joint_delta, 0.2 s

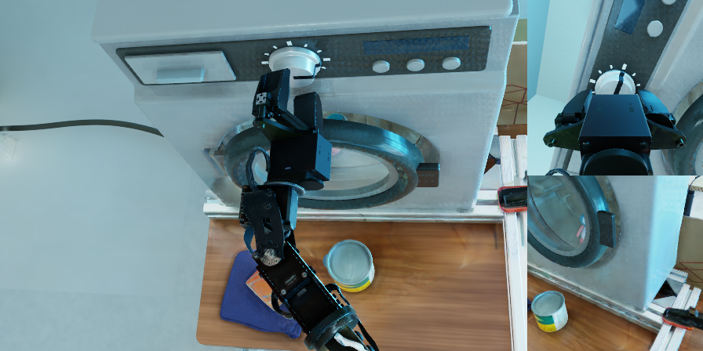R joints 43 -29 28 -91 42 162, 283 124 431, 100 2 0, 0 -34 -94, 49. Camera -1 -5 939, 36 26 -90, 11 -97 -23

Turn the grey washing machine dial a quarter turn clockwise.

R591446530524595470501
